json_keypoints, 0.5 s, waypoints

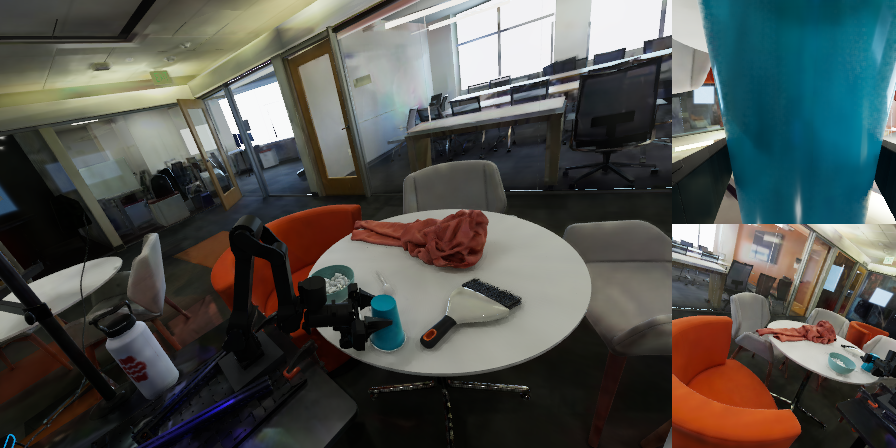R 296 -243 91, 76 -62 -21, 63 77 1, 69. Camera -70 -669 589, 53 76 -38, 73 -63 -25
{"arm": {"points": [205.1, -168.6, 116.2, 267.7, -277.2, 90.3, 324.3, -208.2, 91.4]}}

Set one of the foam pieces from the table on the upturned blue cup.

{"arm": {"points": [204.2, -167.8, 113.3, 261.1, -282.6, 85.0, 328.3, -200.7, 86.3]}}
